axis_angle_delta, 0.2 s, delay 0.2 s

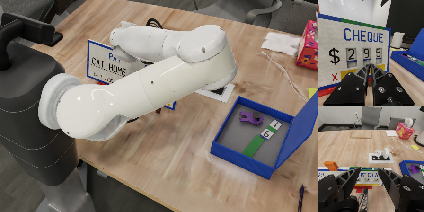R 446 -130 265, 70 -1 -72, 0 -100 0, 45. L 399 -119 114, 90 -38 -20, -37 -92 11, 0. Camera -346 -552 1009, 59 31 -74, 47 -88 0

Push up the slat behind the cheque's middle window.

right position: 0.3 0.7 0.8; rotation: 0.12 0.99 -0.07 1.3
left position: 0.0 0.0 0.0
